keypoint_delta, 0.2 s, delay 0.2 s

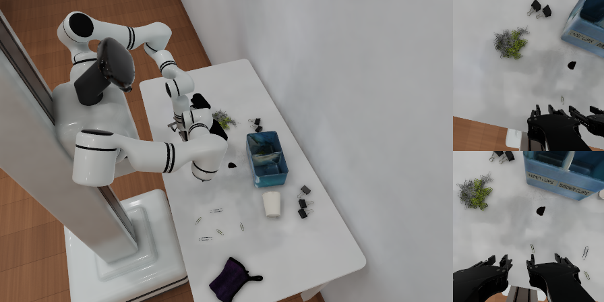R -104 1029 630, -3 100 4, 52 5 -85, 62. L -157 1012 739, -1 100 0, 53 1 -85, 28. Camera 1088, 0 82 58, 100 0 0

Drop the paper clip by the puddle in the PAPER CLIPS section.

R523497454512501509495501491 L521509455502500506500500494
